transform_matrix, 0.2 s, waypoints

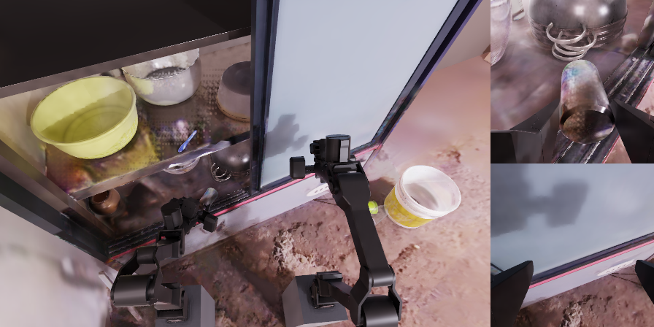R 349 -230 276, 75 1 -66, 0 -100 -1, 86. L 338 151 56, 79 -43 -45, -49 -87 -3, 41. Camera -98 18 932, 57 -4 -82, -8 -100 -1
right matrix: 0.656 -0.004 0.755 0.349 -0.012 -1.000 0.006 -0.230 0.755 -0.013 -0.656 0.276; gripper: 0.086
left matrix: 0.380 -0.488 0.786 0.338 -0.240 -0.873 -0.426 0.151 0.893 -0.027 -0.449 0.056; gripper: 0.041

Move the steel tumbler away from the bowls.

right matrix: 0.655 -0.004 0.756 0.349 -0.012 -1.000 0.005 -0.230 0.756 -0.013 -0.655 0.276
left matrix: 0.400 -0.487 0.776 0.335 -0.244 -0.873 -0.423 0.150 0.884 -0.020 -0.468 0.043; gripper: 0.034
